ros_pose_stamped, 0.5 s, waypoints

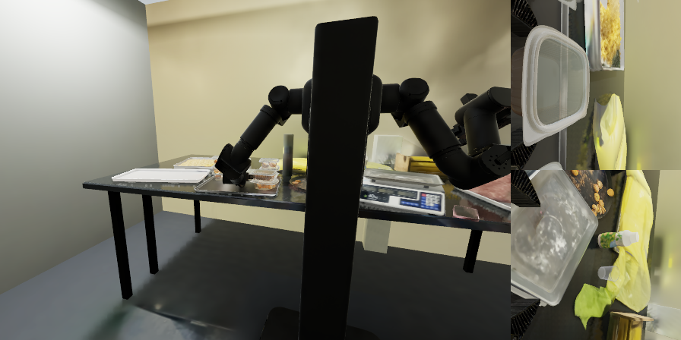R 269 -440 287, 75 33 -57, 38 -92 -3, 105. L 451 554 22, 96 18 -23, 18 -98 0, 105. Camera -950 10 391, 93 32 -21, 32 -95 1
right_pose: {position: {x: 0.2688, y: -0.4395, z: 0.2873}, orientation: {x: -0.869, y: -0.166, z: -0.454, w: 0.103}}
right_gripper: {position: 0.1052}
left_pose: {position: {x: 0.4514, y: 0.5541, z: 0.0217}, orientation: {x: -0.780, y: -0.071, z: -0.620, w: 0.057}}
left_gripper: {position: 0.1052}

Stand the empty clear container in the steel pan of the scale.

left_pose: {position: {x: 0.4621, y: 0.5562, z: 0.0215}, orientation: {x: -0.780, y: -0.068, z: -0.619, w: 0.056}}
left_gripper: {position: 0.1049}
